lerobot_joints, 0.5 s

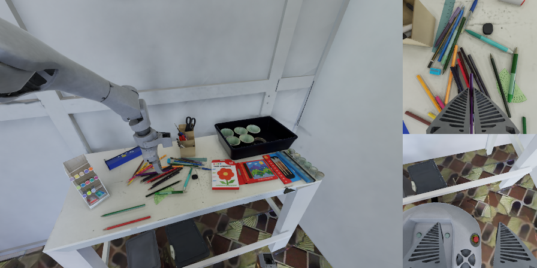R joints -82 1 -1 -102 0 -54 0, 242 -213 -280, 26 2 -96, 1 -100 -2, 119. L joints -60 26 150 -79 -71 26 -36, 582 221 50, 6 -9 -99, -97 -23 -4, 5. Base. Camera 55 23 647, 81 0 -59, -1 -100 -1
{"right_j1.pos": -82.1, "right_j2.pos": 0.6, "right_j3.pos": -1.0, "right_j4.pos": -101.9, "right_j5.pos": 0.1, "right_j6.pos": -54.4, "right_j7.pos": 0.0, "right_grip.pos": 99, "left_j1.pos": -59.9, "left_j2.pos": 25.8, "left_j3.pos": 149.6, "left_j4.pos": -78.5, "left_j5.pos": -71.0, "left_j6.pos": 25.7, "left_j7.pos": -36.0, "left_grip.pos": 4, "forward.pos": 0.0, "left.pos": 0.0, "turn_left.pos": 0.0}

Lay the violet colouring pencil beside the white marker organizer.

{"right_j1.pos": -82.1, "right_j2.pos": 0.6, "right_j3.pos": -1.0, "right_j4.pos": -101.9, "right_j5.pos": 0.1, "right_j6.pos": -54.4, "right_j7.pos": 0.0, "right_grip.pos": 99, "left_j1.pos": -62.9, "left_j2.pos": 45.6, "left_j3.pos": 151.4, "left_j4.pos": -85.9, "left_j5.pos": -59.3, "left_j6.pos": 22.9, "left_j7.pos": -51.2, "left_grip.pos": 0, "forward.pos": -0.1, "left.pos": 0.1, "turn_left.pos": 0.0}
